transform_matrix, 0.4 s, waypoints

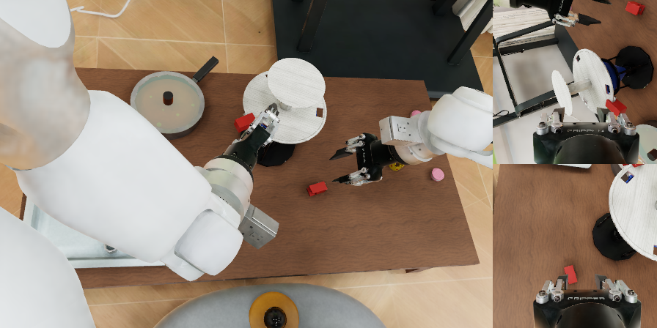R 467 -152 327, 16 31 -94, 99 -3 16, 44. L 510 24 468, 78 -46 -42, -21 45 -87, 55. Camera 158 198 1068, 39 -20 -90, -10 -98 18
right matrix: -0.026 0.987 0.158 0.467 0.949 -0.025 0.314 -0.152 0.314 0.158 -0.936 0.327; gripper: 0.044
left matrix: -0.593 -0.208 0.778 0.510 -0.765 0.446 -0.464 0.024 -0.250 -0.870 -0.424 0.468; gripper: 0.055

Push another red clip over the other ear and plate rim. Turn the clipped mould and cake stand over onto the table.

right matrix: -0.171 0.985 0.036 0.467 0.969 0.161 0.186 -0.157 0.177 0.066 -0.982 0.296
left matrix: -0.582 -0.014 0.813 0.505 -0.666 0.582 -0.467 0.020 -0.466 -0.813 -0.348 0.458; gripper: 0.056
